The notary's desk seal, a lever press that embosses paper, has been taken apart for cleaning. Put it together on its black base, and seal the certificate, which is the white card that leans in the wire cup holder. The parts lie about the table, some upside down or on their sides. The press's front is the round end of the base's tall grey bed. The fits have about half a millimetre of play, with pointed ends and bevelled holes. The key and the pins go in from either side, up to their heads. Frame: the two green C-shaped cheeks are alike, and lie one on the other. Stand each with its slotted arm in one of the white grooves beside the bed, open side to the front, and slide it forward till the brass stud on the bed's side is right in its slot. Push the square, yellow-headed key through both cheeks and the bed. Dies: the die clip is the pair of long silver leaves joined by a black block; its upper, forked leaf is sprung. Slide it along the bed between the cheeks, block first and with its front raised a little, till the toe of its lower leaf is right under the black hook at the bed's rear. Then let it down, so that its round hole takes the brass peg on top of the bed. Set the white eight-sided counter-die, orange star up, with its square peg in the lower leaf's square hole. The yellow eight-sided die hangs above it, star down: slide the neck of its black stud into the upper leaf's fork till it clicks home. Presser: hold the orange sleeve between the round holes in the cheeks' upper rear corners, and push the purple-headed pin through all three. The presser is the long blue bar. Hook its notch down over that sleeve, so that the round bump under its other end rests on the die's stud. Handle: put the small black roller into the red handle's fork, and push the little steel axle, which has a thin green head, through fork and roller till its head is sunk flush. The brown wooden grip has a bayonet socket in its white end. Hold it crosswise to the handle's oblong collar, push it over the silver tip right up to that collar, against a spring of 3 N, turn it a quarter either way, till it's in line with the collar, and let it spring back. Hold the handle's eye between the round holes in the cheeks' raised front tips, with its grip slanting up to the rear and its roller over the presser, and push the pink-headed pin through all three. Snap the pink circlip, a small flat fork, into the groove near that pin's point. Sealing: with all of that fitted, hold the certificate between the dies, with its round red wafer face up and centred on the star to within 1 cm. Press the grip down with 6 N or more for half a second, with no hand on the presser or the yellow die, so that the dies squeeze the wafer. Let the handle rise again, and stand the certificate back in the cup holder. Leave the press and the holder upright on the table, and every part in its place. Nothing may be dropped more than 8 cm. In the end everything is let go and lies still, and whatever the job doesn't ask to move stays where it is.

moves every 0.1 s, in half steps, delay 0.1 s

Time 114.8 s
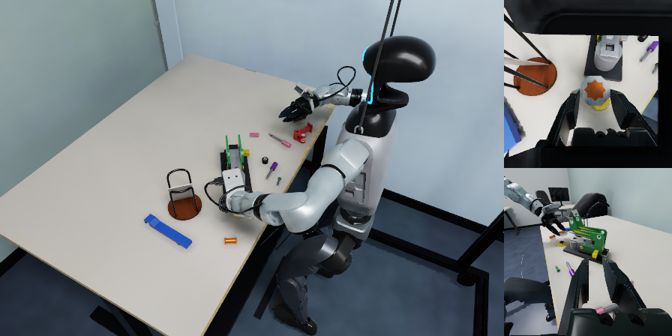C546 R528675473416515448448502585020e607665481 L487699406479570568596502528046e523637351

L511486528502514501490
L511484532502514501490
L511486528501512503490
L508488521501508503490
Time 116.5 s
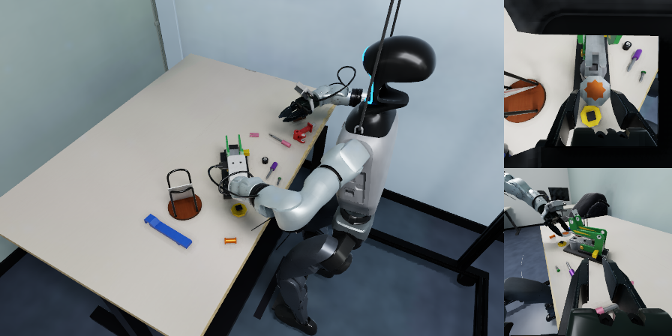C546 R528675473416515448448502585020e607665481 L490696416487570570599501517046e519639354

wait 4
L498500504
L498500508503500499490
L498502513
L499502515
L500502518
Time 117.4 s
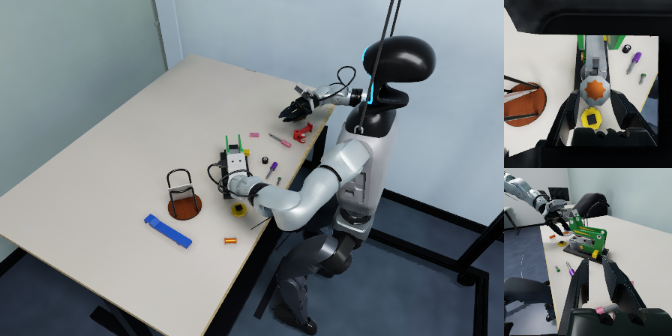C546 R528675473416515448448502585020e607665481 L490695418487569572599501516046e519640354

L499504517
L498504513
L498504513
L498502513
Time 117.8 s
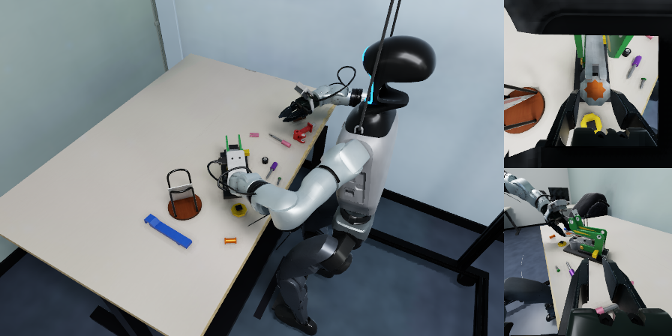C546 R528675473416515448448502585020e607665481 L489695421488569572599501516046e517642356

L499502517
L499504515
L500504513
L498504513
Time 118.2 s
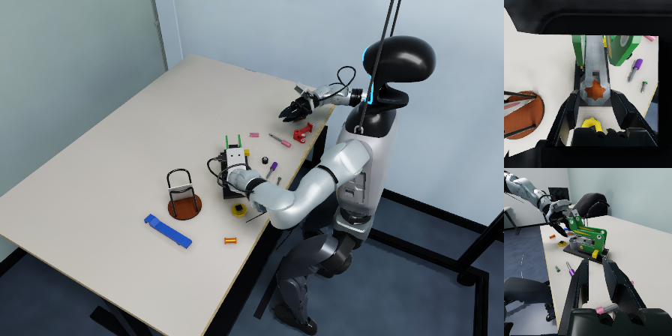C546 R528675473416515448448502585020e607665481 L489695423488569572599501516046e516643357

L498502514
L499504517
L501504516
L501504512
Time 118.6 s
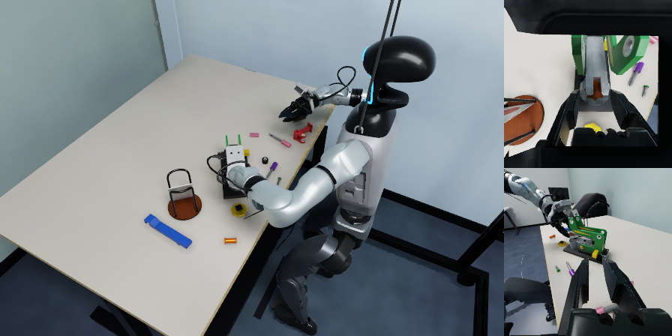C546 R528675473416515448448502585020e607665481 L489695426487568572599501516046e515644359

L500506509
L501508507
L502510505
L501512503
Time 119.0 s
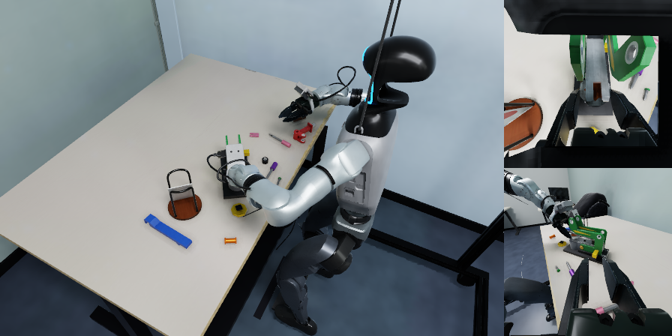C546 R528675473416515448448502585020e607665481 L489696428487569572599501516046e514645360

L502514501
L502514501
L504514502
L502516501
